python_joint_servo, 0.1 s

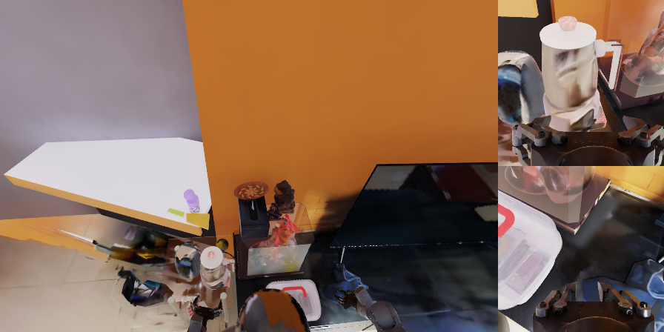R joints -102 38 48 104 21 -25 -33, 338 -410 147, 49 26 -83, 57 -82 8, 31. L joints 111 -80 -32 -123 -6 16 4, 304 207 167, 81 -12 -57, -15 -99 0, 103. Camera -49 52 1441, 69 -1 -72, 2 -100 3
right.servo_j([-1.775, 0.656, 0.841, 1.815, 0.367, -0.435, -0.574])
right.gripper.move(0.031)
left.servo_j([1.939, -1.397, -0.554, -2.154, -0.097, 0.273, 0.072])
left.gripper.move(0.103)

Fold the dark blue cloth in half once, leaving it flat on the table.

right.servo_j([-1.694, 0.614, 0.755, 1.733, 0.350, -0.420, -0.593])
right.gripper.move(0.030)
